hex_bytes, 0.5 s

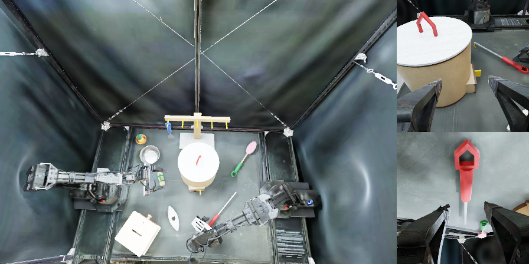R 86 1193 66, 35 85 39, -75 1 67, 43. L -147 1041 256, 96 28 8, 7 3 -100, 61. Camera 1252, 1 90 44, 100 -1 0

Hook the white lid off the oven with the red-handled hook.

7CC8089328018158204F7800800800800800800000
